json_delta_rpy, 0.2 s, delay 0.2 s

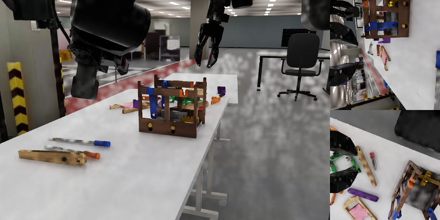R 336 -271 203, 18 1 -98, 92 34 17, 30. L 533 136 224, 21 -88 -43, 98 18 11, 37. Camera 174 842 318, 27 -92 -27, -96 -28 0

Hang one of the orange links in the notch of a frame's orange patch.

{"right": {"position": {"x": -4.2, "y": -22.7, "z": -15.2}, "rotation": {"roll": 1.9, "pitch": 1.8, "yaw": -4.6}}, "left": {"grip": 0.39}}
